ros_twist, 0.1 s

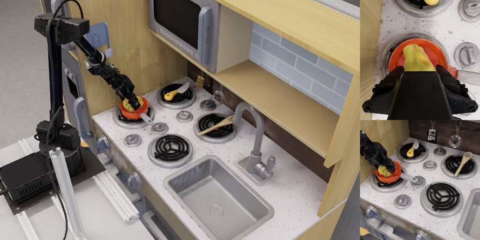R 281 125 59, 42 -2 -91, 5 -100 4, 45. Camera -207 -739 832, 47 60 -65, 79 -62 0

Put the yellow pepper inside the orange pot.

twist: {linear: {x: 0.000, y: 0.000, z: 0.000}, angular: {x: -0.03, y: 0.00, z: 0.02}}
gripper: {position: 0.036}
